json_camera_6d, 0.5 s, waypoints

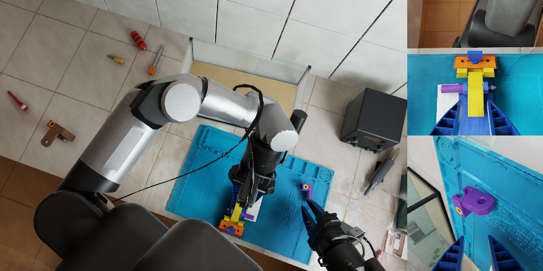R 289 199 980, -23 -57 79, -21 82 53, 26. L 107 181 959, -21 76 61, -94 -32 8, 28. Camera 1055, 0 -27 -96
{"right": {"position": [0.289, 0.199, 0.980], "rotation": [0.951, 0.043, 0.307, -0.208, 0.821, 0.531], "gripper": 0.026}, "left": {"position": [0.107, 0.181, 0.959], "rotation": [-0.256, 0.563, -0.786, -0.944, -0.322, 0.076], "gripper": 0.028}}

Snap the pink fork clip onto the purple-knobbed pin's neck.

{"right": {"position": [0.358, 0.233, 0.971], "rotation": [0.969, -0.193, -0.155, 0.247, 0.755, 0.607], "gripper": 0.027}, "left": {"position": [0.107, 0.181, 0.959], "rotation": [-0.267, 0.560, -0.785, -0.939, -0.334, 0.082], "gripper": 0.028}}
